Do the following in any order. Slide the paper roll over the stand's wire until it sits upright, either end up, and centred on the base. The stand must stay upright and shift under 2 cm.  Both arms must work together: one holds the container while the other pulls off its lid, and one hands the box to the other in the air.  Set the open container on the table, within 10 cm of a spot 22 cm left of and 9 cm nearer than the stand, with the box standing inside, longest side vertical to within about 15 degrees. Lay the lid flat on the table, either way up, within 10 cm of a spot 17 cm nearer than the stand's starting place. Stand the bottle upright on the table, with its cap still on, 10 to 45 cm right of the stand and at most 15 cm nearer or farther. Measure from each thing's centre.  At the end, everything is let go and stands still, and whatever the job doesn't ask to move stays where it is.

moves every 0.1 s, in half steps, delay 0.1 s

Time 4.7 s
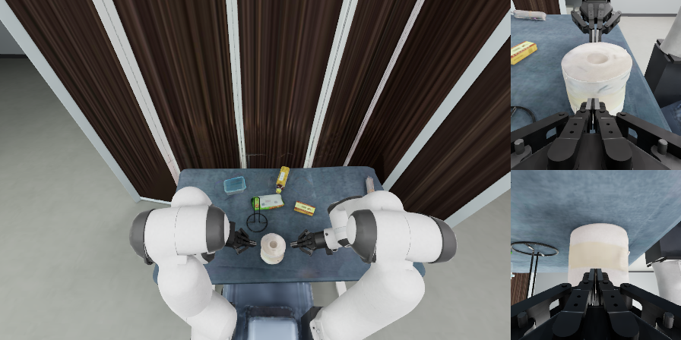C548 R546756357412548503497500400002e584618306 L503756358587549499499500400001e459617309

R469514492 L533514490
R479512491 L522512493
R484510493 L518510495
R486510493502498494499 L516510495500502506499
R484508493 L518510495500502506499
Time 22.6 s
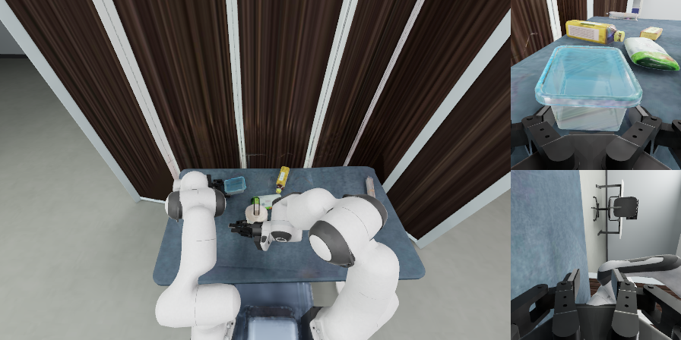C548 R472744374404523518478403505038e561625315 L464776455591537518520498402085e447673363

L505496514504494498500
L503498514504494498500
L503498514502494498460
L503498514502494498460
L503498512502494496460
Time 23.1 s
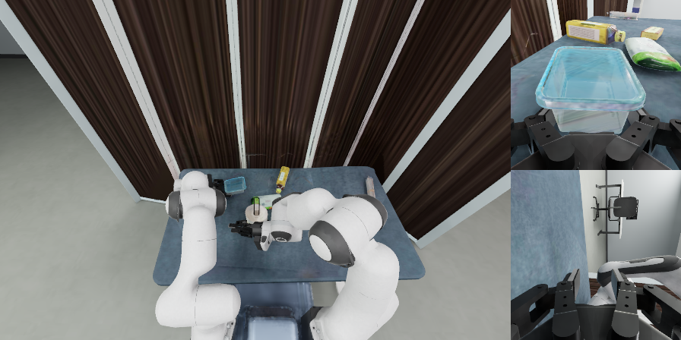C548 R472744374404523518478403505038e561625315 L465776456591537518520499402081e448673363

L502498508502496496460
L500498504502496498460
L496498502502498498460
L496498500
hold
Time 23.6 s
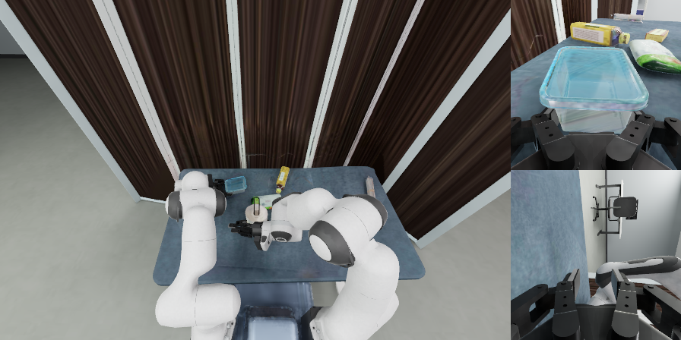C548 R472744374404523518478403505038e561625315 L466776457591536521523499403072e447673363

hold
hold
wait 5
L500486498
L500472496
L490464469500510496490
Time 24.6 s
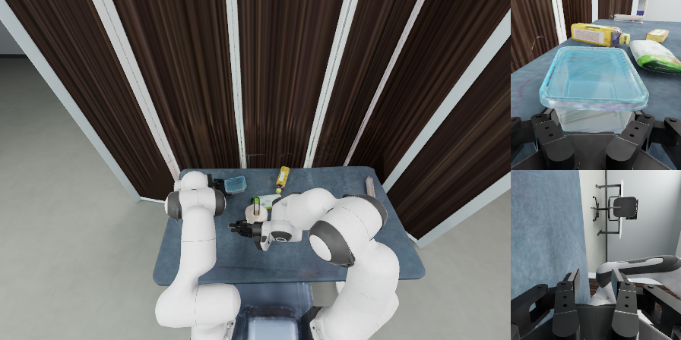C548 R472744374404523518478403505038e561625315 L466775457591535522523500403072e447673363

L482460439499518492490
L479464421497524490490
L470474404497526488490
L465482396497526488490
L465488390497528488490
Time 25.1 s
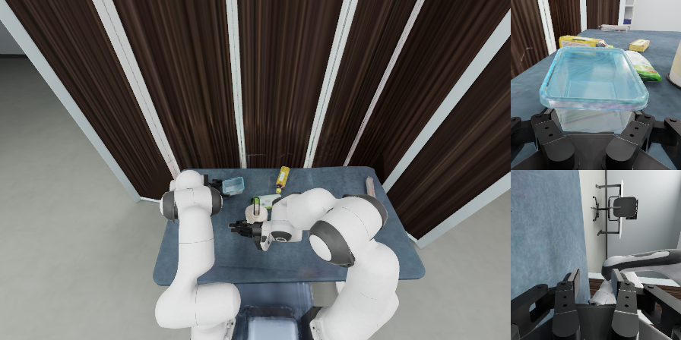C548 R472744374404523518478403505038e561625315 L463769449594530514515500401072e444669361

L475494413498522492490
L475492413498520494490
L474488409498518496490
L472484398498520496490
L473484416496516496490
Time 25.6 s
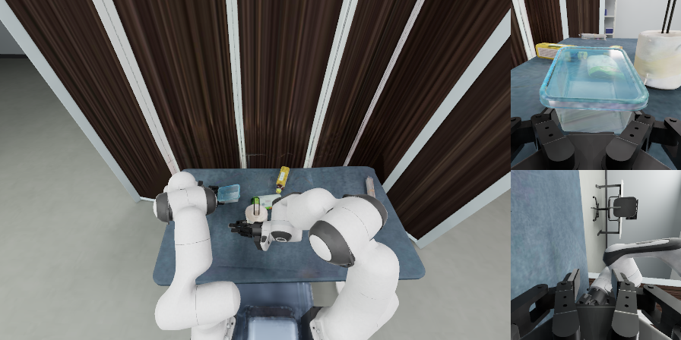C548 R472744374404523518478403505038e561625315 L459768434597524505505500400072e439667359

L470482412496514496490
L468482408496514496490
L465482396498516496490
L471484414498514498490
L468484412498512496490
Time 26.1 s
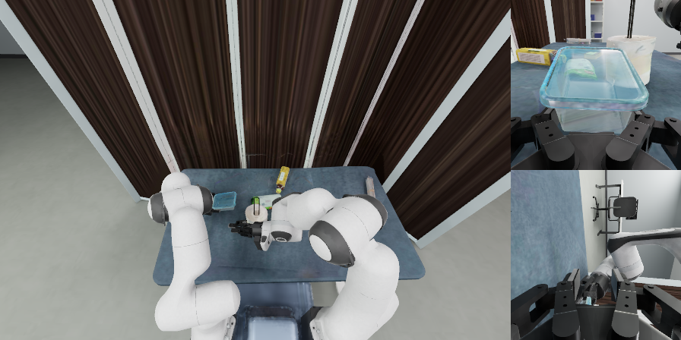C548 R472744374404523518478403505038e561625315 L454766420598522499499500400072e437663357

L468482408496514496490
L466482398496516496490
L471484416496512496490
L473482414498512496490
L474482407498514496490
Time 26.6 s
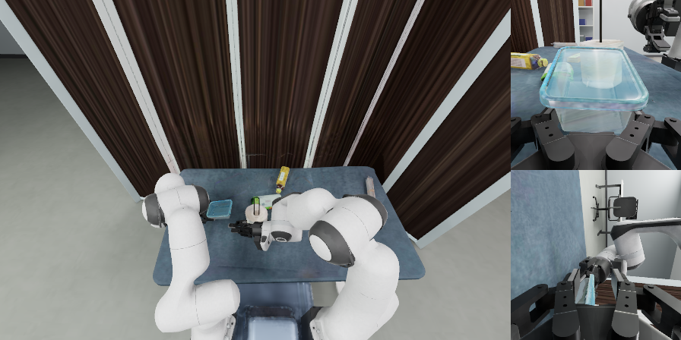C548 R472744374404523518478403505038e561625315 L449764406598519494493500400072e434660354

L476482399498516496490
L479482415496514496490
L481484423496514496490
L486486431496512496490
L488488435496512496490
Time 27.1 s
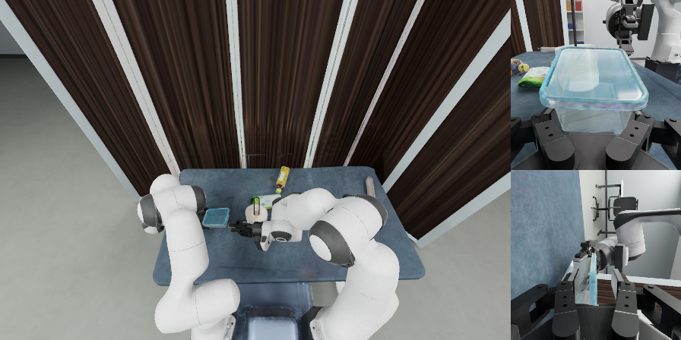C548 R472744374404523518478403505038e561625315 L447763393598516488488501401072e433657352

L488488443496512496490
L487488449496510498490
L485488457496510498490
L486488461496508498490
L486488463496508498490
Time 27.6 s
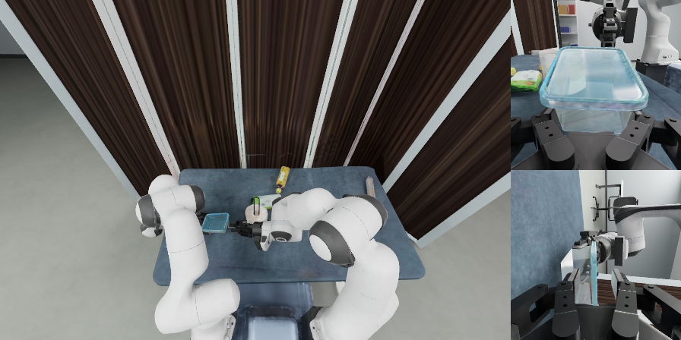C548 R472744374404523518478403505038e561625315 L447762386598514485484501401072e432656351

L484490463496508498490
L484490463496508500490
L484490467496508500490
L484490475496506500490
L485490479496506500490
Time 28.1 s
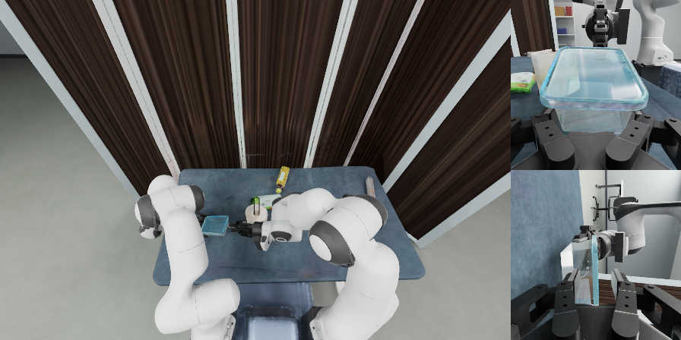C548 R472744374404523518478403505038e561625315 L447762382598514483483502402072e432655351

L485492483496506500490
L485492483496506500490
L485492483496506500490
L485492487
L490496493
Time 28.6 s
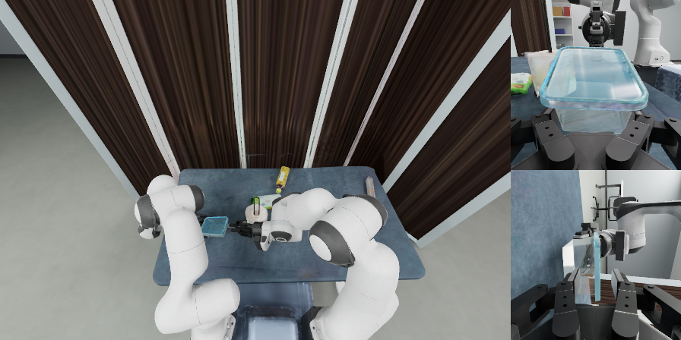C548 R472744374404523518478403505038e561625315 L446761380597513481481501402072e432654351

L494498498
hold
L500502504
L500502504
L500504504
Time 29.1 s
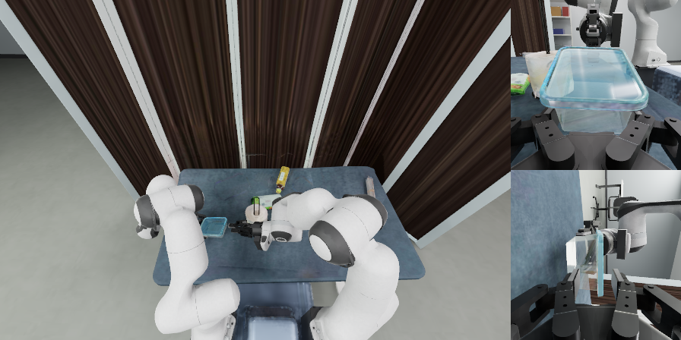C548 R472744374404523518478403505038e561625315 L445760379597513481480500402072e432654350

L500504502
L500504502
L502504500
L502504500
L502504500
L502504500
L502504500
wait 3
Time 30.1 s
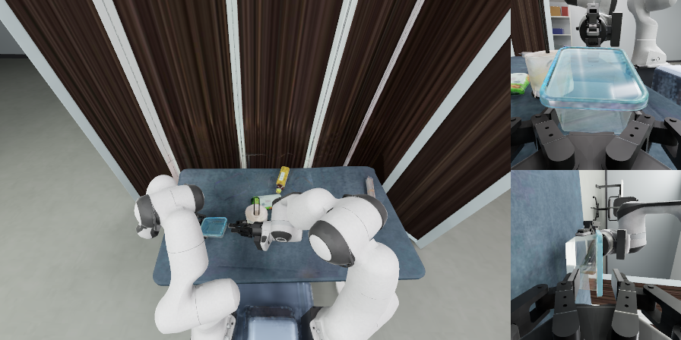C548 R472744374404523518478403505038e561625315 L445761379597513480480500402072e432654351

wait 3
R488500503502500500492
R478500503502500500492
R470502504
R472502502
R472504500
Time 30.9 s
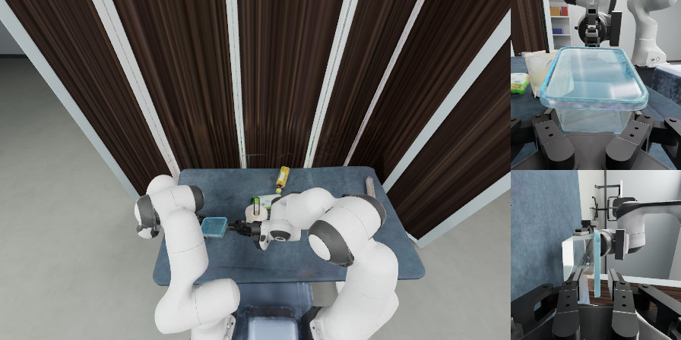C548 R471744375404522518478402504030e560626315 L445761380597513480480500402072e432655351

R474506500500502496500
R474506502
R474506502500504494500
R474506504500504494500
R478506501500504494500
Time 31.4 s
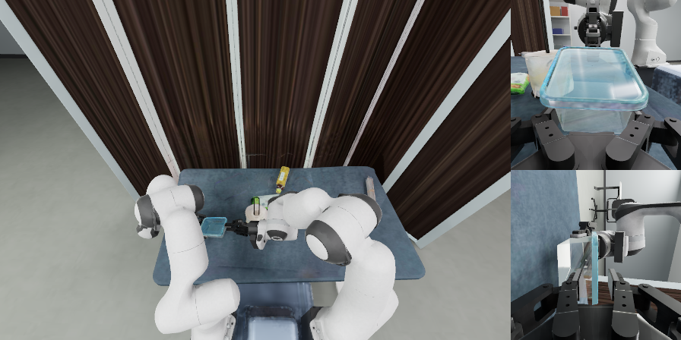C548 R467744375404522517479402504030e559627316 L445761380597513480480500402072e432655351

R484506501
R490506501
R492506501
R494506500
R494504498
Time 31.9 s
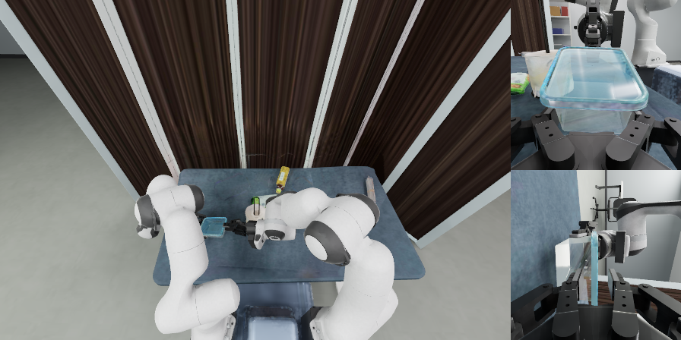C548 R465744376404523518478403504030e558627316 L445761380597513480480500402072e432655351

R496502498
hold
hold
hold
hold
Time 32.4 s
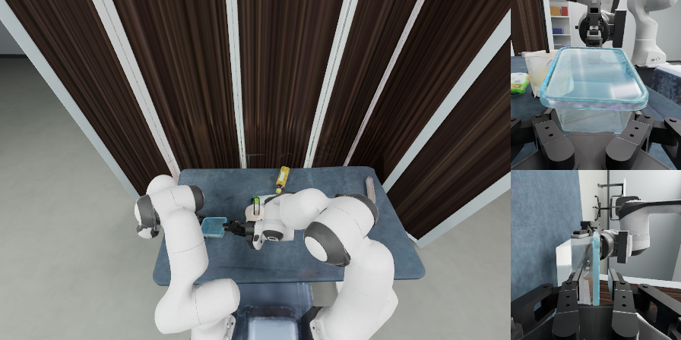C548 R464745375405524519476403504030e558627316 L445761380597513480480500402072e432655351

R502498500502500500470
R502498500502500500470
R502498500502500500473
R502498500502500500482
R502498500502500500491
